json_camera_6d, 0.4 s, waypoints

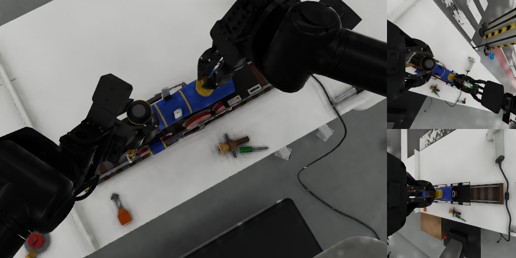R 27 -100 951, -33 38 86, 49 85 -19, 13. L -102 -33 925, 30 -32 90, 86 50 -11, 49. Camera 1101, 0 -21 -98
{"right": {"position": [0.027, -0.100, 0.951], "rotation": [0.808, -0.357, 0.468, 0.486, 0.854, -0.187], "gripper": 0.013}, "left": {"position": [-0.102, -0.033, 0.925], "rotation": [0.411, -0.808, -0.422, 0.862, 0.495, -0.108], "gripper": 0.049}}

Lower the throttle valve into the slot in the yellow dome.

{"right": {"position": [0.029, -0.099, 0.953], "rotation": [0.807, -0.358, 0.469, 0.486, 0.854, -0.186], "gripper": 0.028}, "left": {"position": [-0.102, -0.033, 0.925], "rotation": [0.412, -0.807, -0.422, 0.862, 0.496, -0.108], "gripper": 0.006}}
